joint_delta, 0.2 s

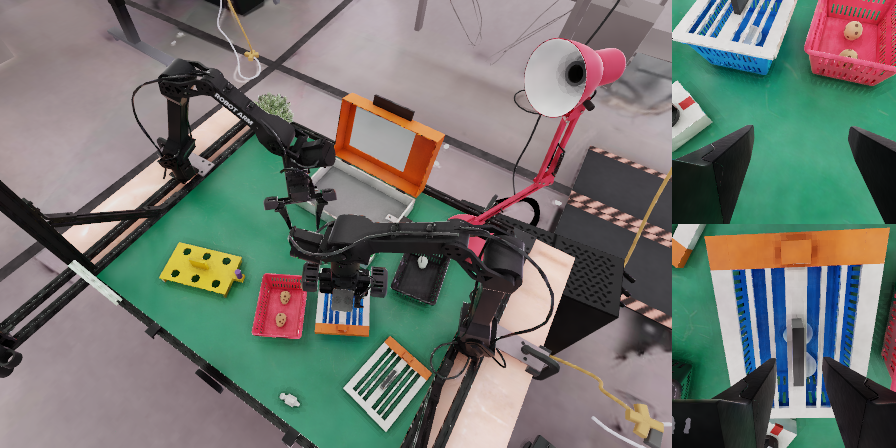R joints 17 99 73 -64 0 -102, -82 -163 103, 0 0 -100, -48 88 0, 29. L joints 16 112 71 -24 40 54, 12 17 97, -53 -51 -68, -69 72 0, 60. Camera -389 -344 914, 46 31 -83, 55 -83 0

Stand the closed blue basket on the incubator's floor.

R498506481527497496501 L500500500500500500501
